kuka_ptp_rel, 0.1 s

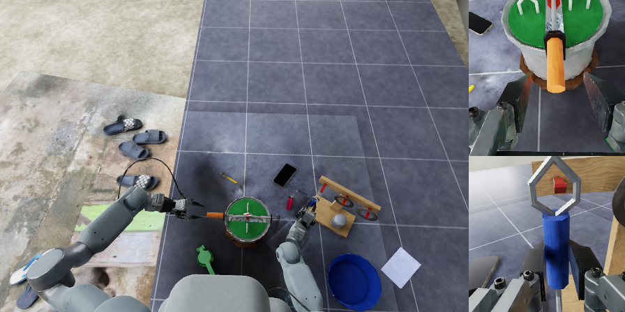R joints -70 73 12 80 23 16 41, 519 -375 200, 85 -49 -19, -50 -87 -1, 20. L joints 20 -30 39 -82 -34 -11 56, 431 148 277, 4 -82 -58, -100 1 -9, 48. Camera 73 -28 1434, 49 3 -87, 4 -100 -1

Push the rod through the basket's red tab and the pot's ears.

R: PTP_REL {A1 0.22, A2 0.18, A3 0.00, A4 -0.29, A5 -0.05, A6 0.06, A7 0.02}
R: GRIP(0.0)
L: GRIP(48.1)
